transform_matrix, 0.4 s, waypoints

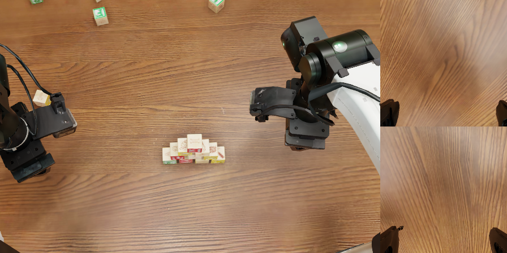R 273 -177 174, -3 -1 -100, 99 -15 -3, 78. L 244 315 160, -1 0 -100, -87 -50 1, 78. Camera 28 30 890, 33 -1 -94, -3 -100 0
right matrix: 0.147 0.989 -0.031 0.273 0.989 -0.147 -0.014 -0.177 -0.019 -0.028 -0.999 0.174; gripper: 0.078
left matrix: 0.501 -0.865 -0.013 0.244 -0.865 -0.501 0.004 0.315 -0.010 0.009 -1.000 0.160; gripper: 0.078

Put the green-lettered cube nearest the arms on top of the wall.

right matrix: 0.161 0.987 -0.020 0.267 0.987 -0.161 -0.005 -0.202 -0.008 -0.019 -1.000 0.178
left matrix: 0.502 -0.865 -0.011 0.244 -0.865 -0.502 0.004 0.315 -0.009 0.007 -1.000 0.160
